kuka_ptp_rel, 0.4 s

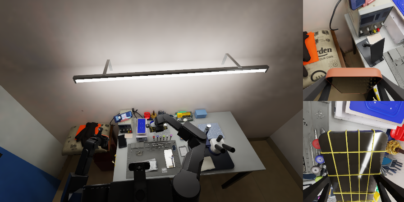R joints -69 28 71 -74 -44 54 69, 538 -129 188, 30 7 -95, 94 15 30, 74. L joints 14 -40 -4 108 45 -4 -71, 454 308 203, 65 -23 -73, -34 -94 -1, 70. Camera -124 -50 1196, 70 -4 -72, -7 -100 -2

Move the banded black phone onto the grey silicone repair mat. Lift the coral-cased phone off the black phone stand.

R: PTP_REL {A1 1.61, A2 -2.61, A3 0.11, A4 -5.71, A5 -1.29, A6 -7.34, A7 4.78}
R: GRIP(33.3)
L: GRIP(28.8)
